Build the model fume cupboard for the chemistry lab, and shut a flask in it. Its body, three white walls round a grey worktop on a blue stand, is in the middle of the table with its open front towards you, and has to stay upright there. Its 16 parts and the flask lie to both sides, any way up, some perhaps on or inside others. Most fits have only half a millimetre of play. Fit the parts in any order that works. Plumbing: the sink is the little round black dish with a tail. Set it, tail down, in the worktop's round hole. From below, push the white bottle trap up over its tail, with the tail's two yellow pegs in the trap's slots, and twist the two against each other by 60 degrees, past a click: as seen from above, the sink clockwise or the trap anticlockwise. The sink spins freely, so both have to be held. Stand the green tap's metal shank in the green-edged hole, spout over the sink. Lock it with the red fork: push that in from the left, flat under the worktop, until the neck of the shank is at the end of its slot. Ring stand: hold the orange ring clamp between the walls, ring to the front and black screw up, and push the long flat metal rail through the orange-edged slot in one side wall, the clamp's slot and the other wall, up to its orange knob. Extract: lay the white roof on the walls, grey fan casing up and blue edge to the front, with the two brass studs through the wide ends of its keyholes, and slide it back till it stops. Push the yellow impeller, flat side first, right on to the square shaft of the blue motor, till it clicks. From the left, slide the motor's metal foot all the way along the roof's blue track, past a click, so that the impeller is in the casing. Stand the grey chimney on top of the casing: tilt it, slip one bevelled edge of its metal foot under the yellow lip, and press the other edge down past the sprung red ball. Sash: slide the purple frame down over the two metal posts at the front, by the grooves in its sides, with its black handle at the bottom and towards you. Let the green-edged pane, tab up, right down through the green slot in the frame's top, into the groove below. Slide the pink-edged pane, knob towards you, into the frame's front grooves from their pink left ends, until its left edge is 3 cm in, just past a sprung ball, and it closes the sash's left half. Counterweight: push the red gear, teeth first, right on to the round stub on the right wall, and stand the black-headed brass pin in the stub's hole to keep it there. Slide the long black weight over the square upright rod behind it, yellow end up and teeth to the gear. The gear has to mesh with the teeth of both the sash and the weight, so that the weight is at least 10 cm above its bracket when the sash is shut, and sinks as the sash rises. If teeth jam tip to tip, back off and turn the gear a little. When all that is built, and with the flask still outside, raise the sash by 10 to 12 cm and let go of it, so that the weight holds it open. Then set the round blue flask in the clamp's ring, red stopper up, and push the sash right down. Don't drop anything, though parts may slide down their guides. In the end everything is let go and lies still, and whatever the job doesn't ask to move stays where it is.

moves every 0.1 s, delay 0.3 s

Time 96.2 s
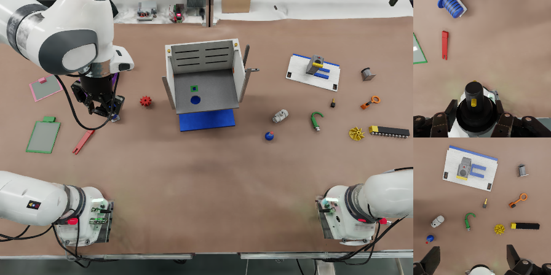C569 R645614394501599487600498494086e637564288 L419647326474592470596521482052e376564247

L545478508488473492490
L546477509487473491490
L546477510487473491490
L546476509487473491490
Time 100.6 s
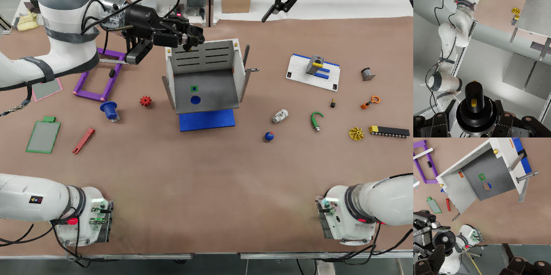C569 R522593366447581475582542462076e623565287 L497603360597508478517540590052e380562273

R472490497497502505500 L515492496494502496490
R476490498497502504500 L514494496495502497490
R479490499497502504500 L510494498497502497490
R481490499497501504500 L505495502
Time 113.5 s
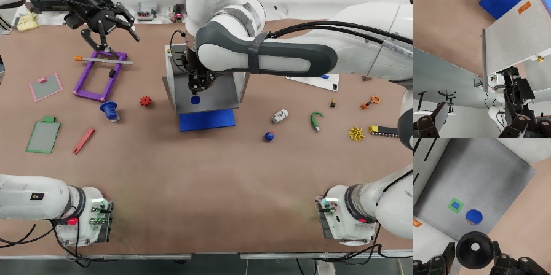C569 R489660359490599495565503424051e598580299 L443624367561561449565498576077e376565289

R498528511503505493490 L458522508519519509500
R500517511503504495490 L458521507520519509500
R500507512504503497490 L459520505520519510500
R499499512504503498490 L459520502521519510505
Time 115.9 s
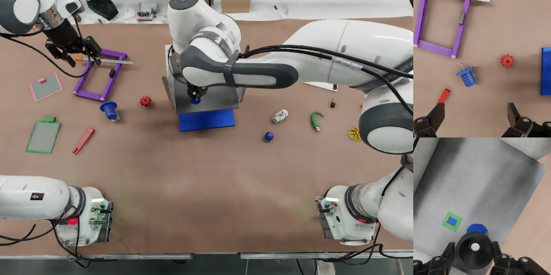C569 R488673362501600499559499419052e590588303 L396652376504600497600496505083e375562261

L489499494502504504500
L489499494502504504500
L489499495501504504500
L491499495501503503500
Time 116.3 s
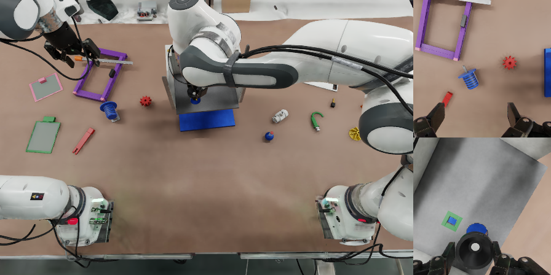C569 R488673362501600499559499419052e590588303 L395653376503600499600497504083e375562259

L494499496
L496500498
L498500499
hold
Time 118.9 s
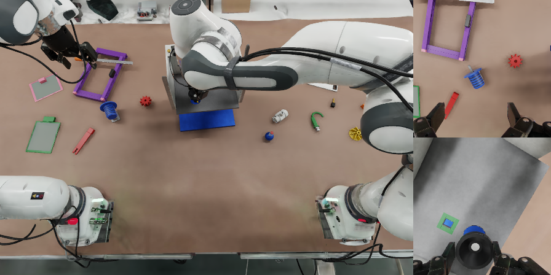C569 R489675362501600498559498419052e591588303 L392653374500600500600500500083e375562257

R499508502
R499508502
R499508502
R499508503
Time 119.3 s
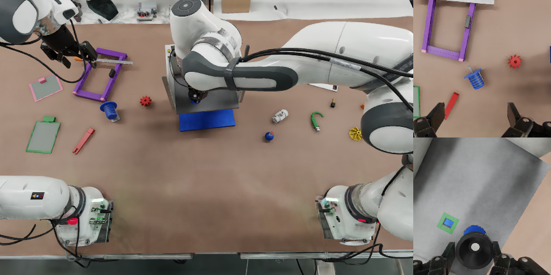C569 R488676361500600499559499419052e591587303 L392653375500600500600500500083e375562257

R498509503
R498509503
R498509503
R498508503
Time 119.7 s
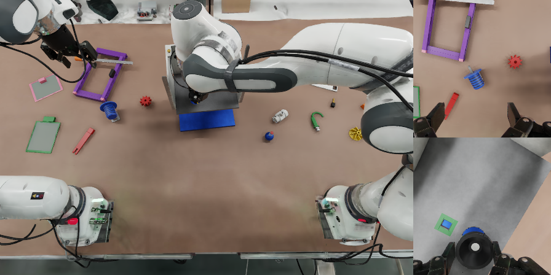C569 R489678361500600499559499419052e591587303 L392653375500600500600500500083e375562257

R498506503
R497505503
R497504503
R497504504
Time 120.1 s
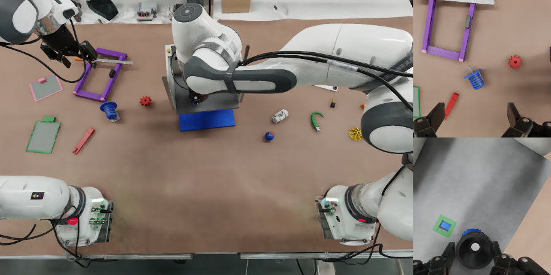C569 R489680361500600499559499419052e591587303 L392653375500600500600500500083e375562257

R497506503
R497506503
R497507503
R497507502
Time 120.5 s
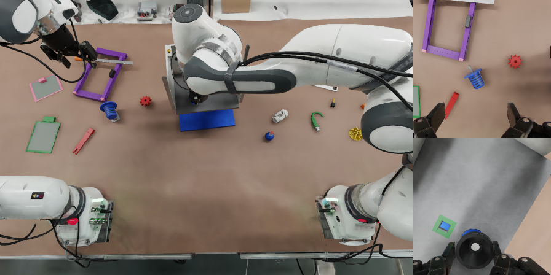C569 R489680361500600499559499419052e591587303 L392653375500600500600500500083e375562257

R497507502
R497508502
R498508502
R498510503
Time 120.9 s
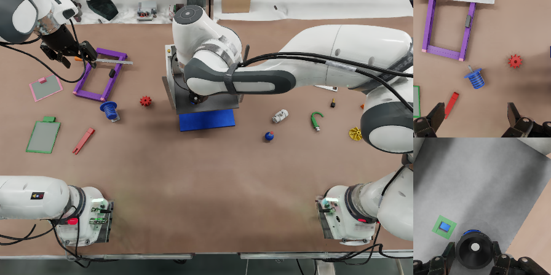C569 R489681361500600499559499420052e591588303 L392653375500600500600500500083e375562257

R498511503
R497510503
R497511502
R497512502
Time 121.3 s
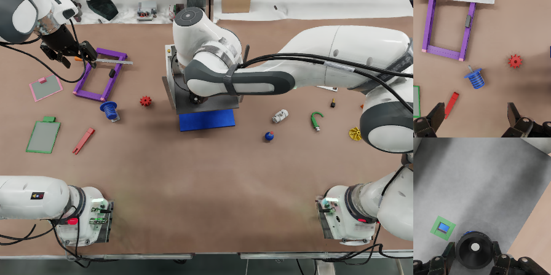C569 R489682361500600499559499420052e591588304 L392653375500600500600500500083e375562257

R497513502
R498513502
R499511501
R499509500
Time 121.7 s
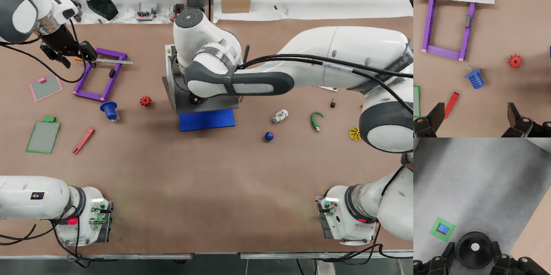C569 R488684362499600500559500420052e591588304 L392653375500600500600500500083e375562257

R500507499
R500505500
R500504500
R500503500
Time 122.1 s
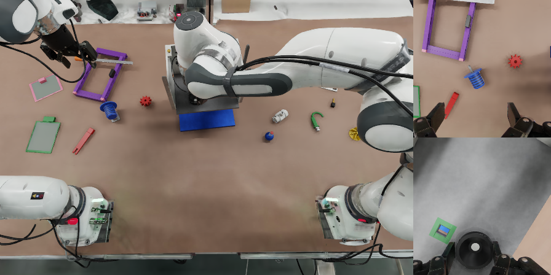C569 R488685362499600500559500420052e590589304 L392653375500600500600500500083e375562257

R500502499
hold
hold
R500501500
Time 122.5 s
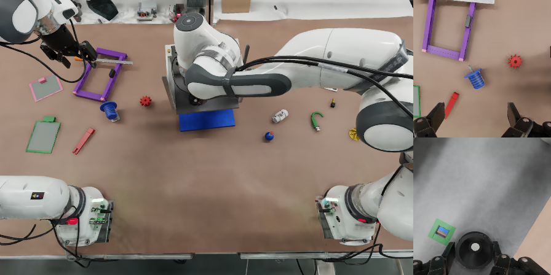C569 R488686362499600500559500419052e590589304 L392653375500600500600500500083e375562257

R500500500
R500500500500500500514
R500500500500500500510
R500500500500500500510
R500499500500500500507
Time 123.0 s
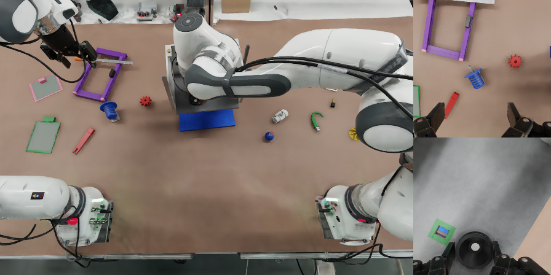C569 R488686362500600500559500419052e590589304 L392653375500600500600500500083e375562257

R499497501
R499496501
R499496501
R499496501
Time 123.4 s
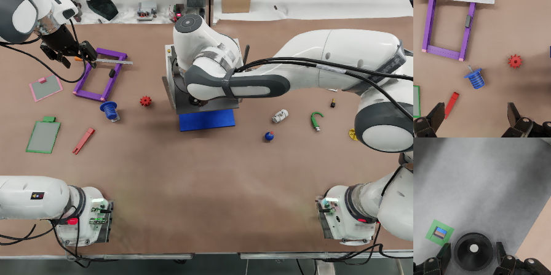C569 R489687362500600499559499419062e590589304 L392653375500600500600500500083e375562257

R499496501
R499497501
R500498500
hold
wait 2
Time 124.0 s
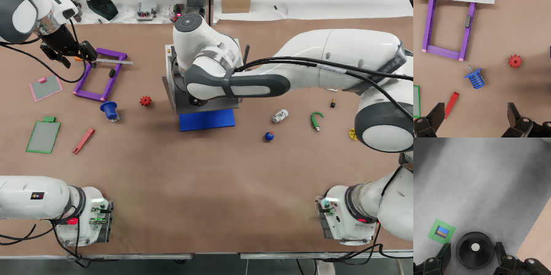C569 R488686362500600500559500419062e590589304 L392653375500600500600500500083e375562257

hold
R501488499
R501478499
R501464499
R502454499
R502453498
R501457497
R504475493498494501500
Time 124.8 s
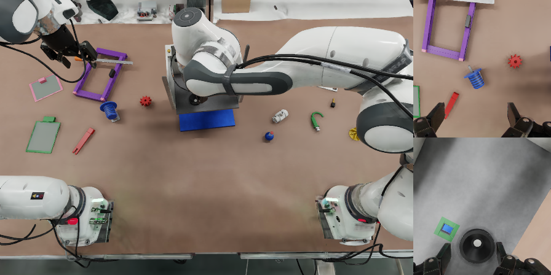C569 R488679363500600501559501419062e590588303 L392653375500600500600500500083e375562257

R506490489497489500500
R511502484495482500500
R516508480494477499500
R520510478494474499500
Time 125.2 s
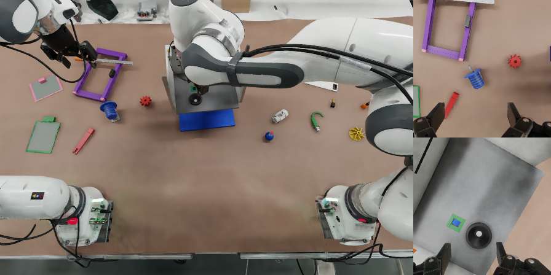C569 R489668363500600502561501420062e592586302 L392653375500600500600500500083e375562257

R524508477494473499500
R525506476494473499500
R525505475495472499500
R525505475495472499500
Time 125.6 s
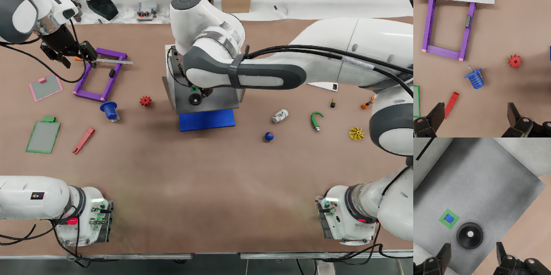C569 R492671360503600500575498434062e593585301 L392653375500600500600500500083e375562257

R525506475495472500500
R525506476495472500500
R525506478495472500500
R525507478495472500500
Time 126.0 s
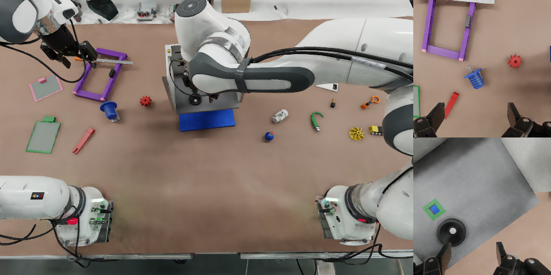C569 R498673354507600497591493459062e596581300 L392653375500600500600500500083e375562257

R524507479495472500500
R524507479496472500500
R523507479496472500500
R523507479496471501500
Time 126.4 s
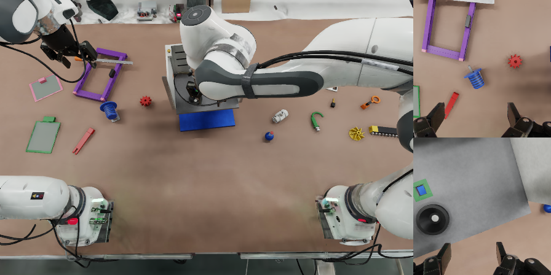C569 R503674350510599495598489482062e599578298 L392653375500600500600500500083e375562257

R523507480497471501500
R524507481497471501500
R525507482497472500500
R525507482498472500500
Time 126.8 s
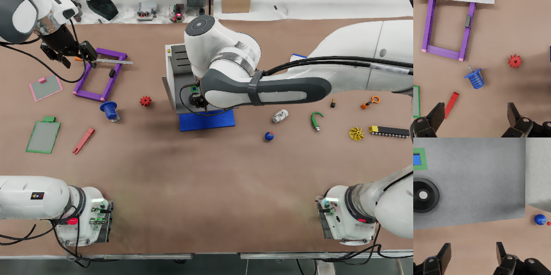C569 R509677344513599493599487510062e602576296 L392653375500600500600500500083e375562257

R525507483498472500500
R524507483498471500500
R525507483498471500500
R525506483498471500500
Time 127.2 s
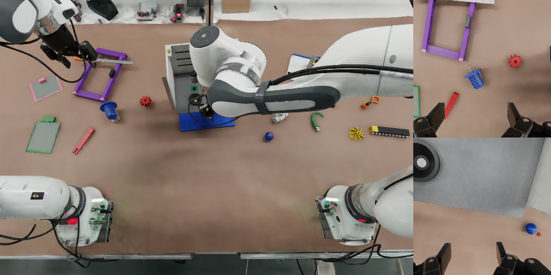C569 R514679339517598494592487536062e605573293 L392653375500600500600500500083e375562257

R525506483498471500500
R525506483498471500500
R525507483498472500500
R525507484498472500500
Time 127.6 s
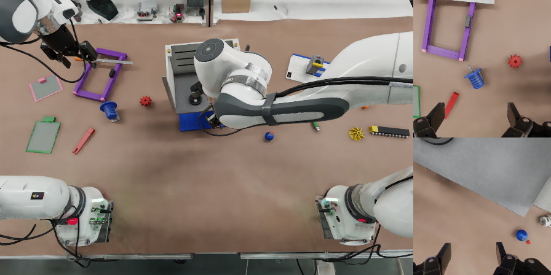C569 R520681334520598496578487561062e607571289 L392653375500600500600500500083e375562257

R525507484498472500500
R525507485498471500500
R526507485498471500500
R528508490498471500500
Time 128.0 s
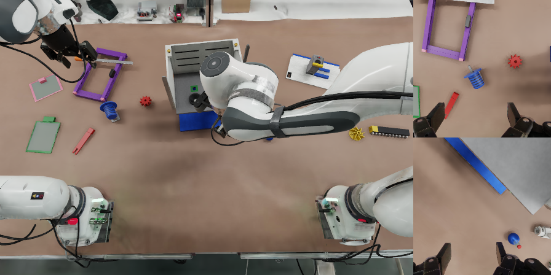C569 R525683329523597498559488580062e610568285 L392653375500600500600500500083e375562257

R531510494498471500500
R537513504498472500500
R541516511498472500500
R544518520498474500500
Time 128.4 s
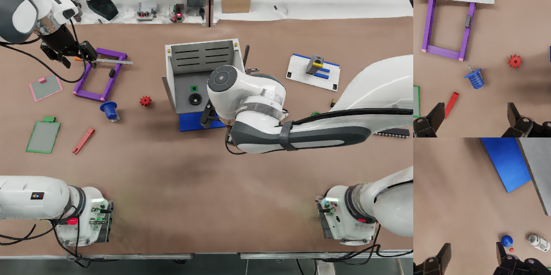C569 R531686325524597501534490593062e613566281 L392653375500600500600500500083e375562257

R544519525498477500500
R542518527499480501500
R540518528499481501500
R539518528499481501500
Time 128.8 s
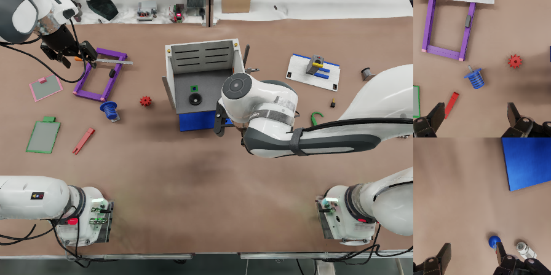C569 R543691328525597505506493600062e617565277 L392653375500600500600500500083e375562257

R540517528499482501500
R530512520499486501500
R531512521500486501500
R531512522500485501500
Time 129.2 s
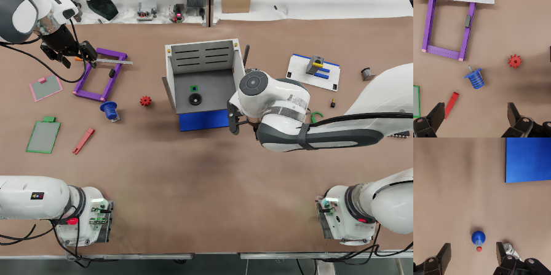C569 R553697337525597507488495599062e619564278 L392653375500600500600500500083e375562257

R535515526499483500500
R530512520499487500500
R530513521499487501500
R530515522499486501500
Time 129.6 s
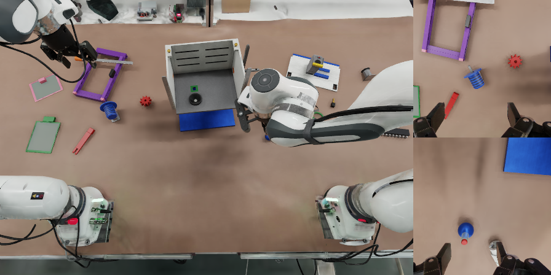C569 R560701343524597509477496597062e620564279 L392653375500600500600500500083e375562257

R533519525498483501500
R527516519498487501500
R525518517498488501500
R521518516498488501500
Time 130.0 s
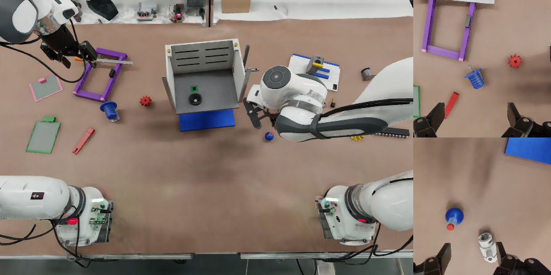C569 R570705351524596512463497593062e621564281 L392653375500600500600500500083e375562257

R519518515498488501500
R518518514497490501500
R516517512497491501500
R513515510498492501500
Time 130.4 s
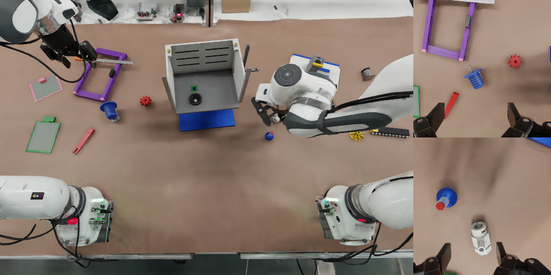C569 R577708357524596514453498588062e622564283 L392653375500600500600500500083e375562257

R510513508498493501500
R508512506498494502500
R507511505498495502500
R508511505498495502500
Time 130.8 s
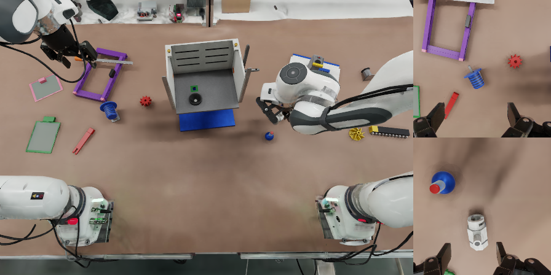C569 R581710360523596515448500585062e623565285 L392653375500600500600500500083e375562257

R508511505498495501500
R507511504498495501500
R504510502499496502500
R502509501499497502500
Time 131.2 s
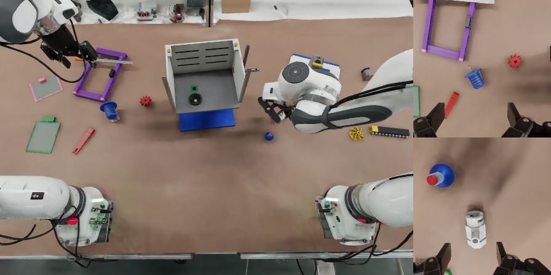C569 R584711362523596515445500583062e623565287 L392653375500600500600500500083e375562257

R501508500499498502500
R502507500499498502500
R502507500499498502500
R502507500
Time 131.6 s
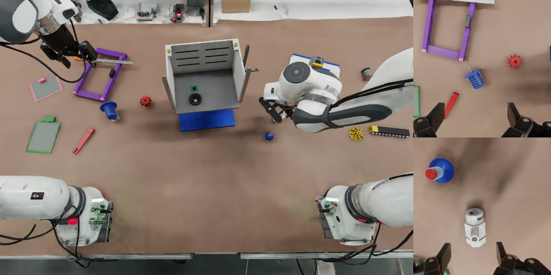C569 R584712363523596515443500582062e623566288 L392653375500600500600500500083e375562257

R502505499
R501503499
hold
hold
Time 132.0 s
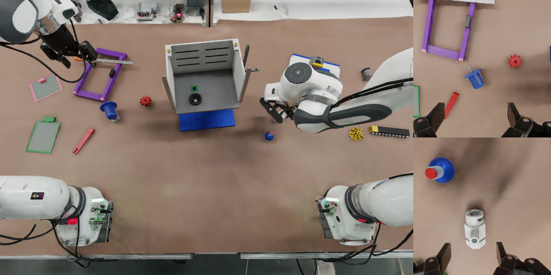C569 R585714363521597515442500582062e623566288 L392653375500600500600500500083e375562257

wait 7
R502510502
R505521503
R504521502
R505528501
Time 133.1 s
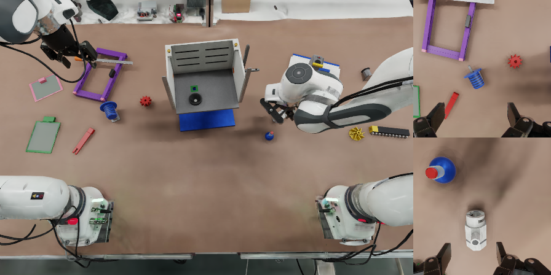C569 R585714363521597515442500581062e623566289 L392653375500600500600500500083e375562257

R504529502
R503528503
R502525504499503500500
R500519505500503500500
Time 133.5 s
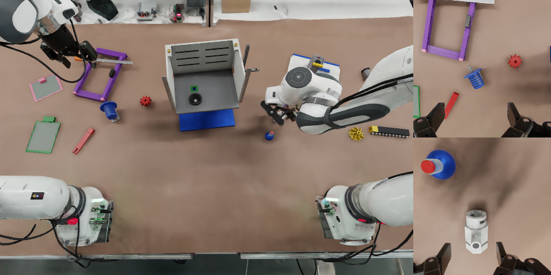C569 R587719363521596516440500580062e623567293 L392653375500600500600500500083e375562257

R498515506
R498513506
R498513506
R499514506
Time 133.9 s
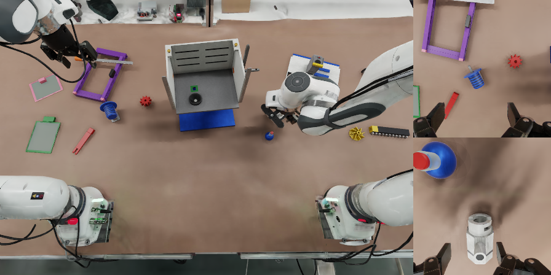C569 R588725363522596515440501580062e622570298 L392653375500600500600500500083e375562257

R499515505
R498515505
R497512504
R496509504
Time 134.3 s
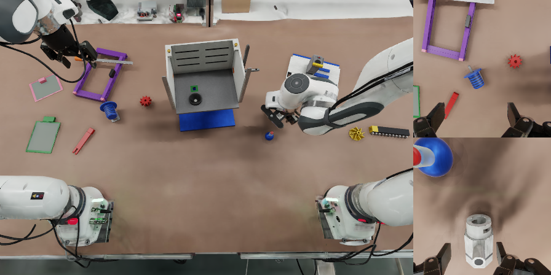C569 R589727364522596515440501580062e621571301 L392653375500600500600500500083e375562257

R496506504
R496504504
R496504504
R497504503
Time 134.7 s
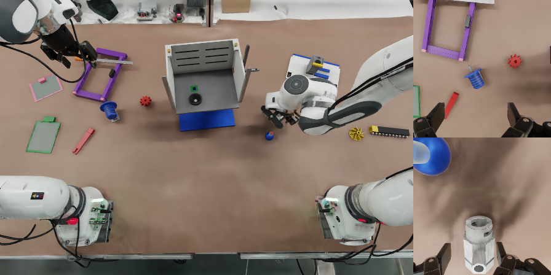C569 R590729364522596515440501580062e621572302 L392653375500600500600500500083e375562257

R498504502
R499503501
hold
hold
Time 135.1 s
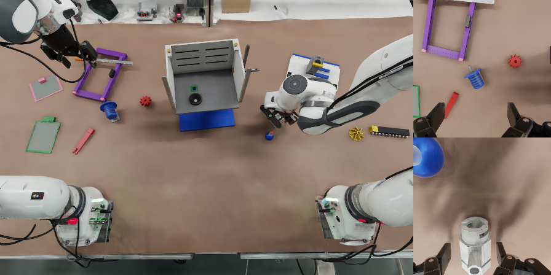C569 R589730365522596515442500581062e620573303 L392653375500600500600500500083e375562257

R501498500
R501498499
R501498499
R501498499
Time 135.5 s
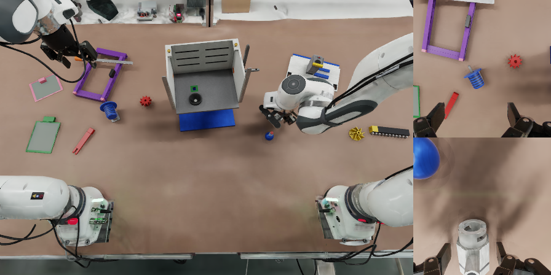C569 R588731365522596515442500582062e620573304 L392653375500600500600500500083e375562257

R501498499
R501498499
R501498499
R501498499500500500460
R501498499500500500460
R501498499500500500460
R501498499500500500460
R501498499500500500462
R501498499500500500462
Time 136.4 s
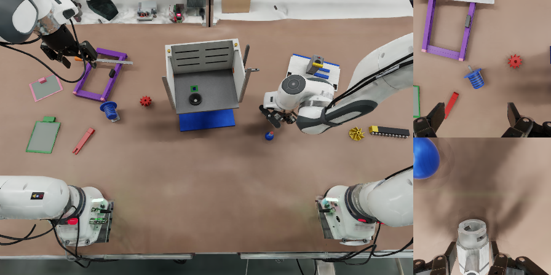C569 R588731365522596515442500582038e620573304 L392653375500600500600500500083e375562257

R501498499500500500462
R501498499
R501498499
R501498499
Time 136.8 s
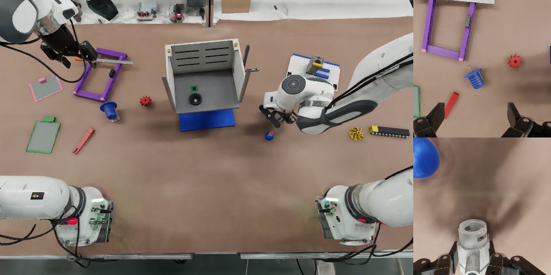C569 R588731365522596515442500582038e620573304 L392653375500600500600500500083e375562257

R501498499
R501498499
R501499499
hold
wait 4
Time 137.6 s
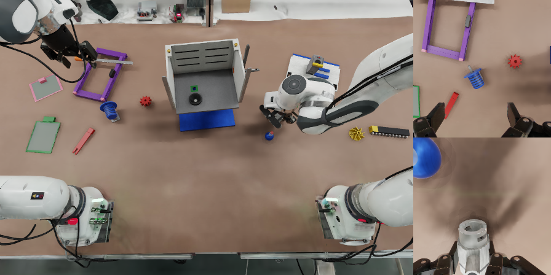C569 R589730365522596515442500582038e620573303 L392653375500600500600500500083e375562257

R499488500
R498476500500501501490
R489474497504506505490
R482475494507511509490
R475482489510516512490
R470488487511518515490
R466491487512519516490
R466492489512519516490
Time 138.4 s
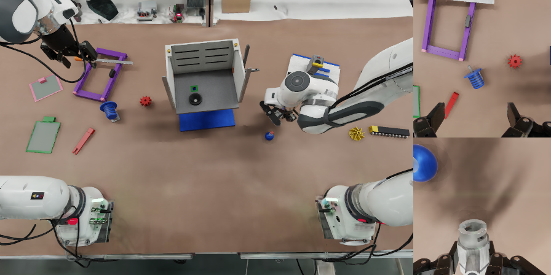C569 R586724365518597518447494585038e621570299 L392653375500600500600500500083e375562257

R467492491512519516490
R467491493512519516490
R467491493513519517490
R466490493513519517490
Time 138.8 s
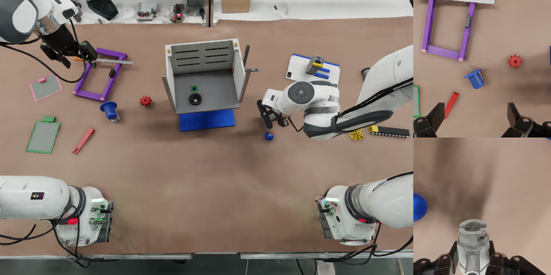C569 R577721362508596527467477591038e621568295 L392653375500600500600500500083e375562257

R464490495513519517490
R462489497513519517490
R462489499513518517490
R462489499513518516490
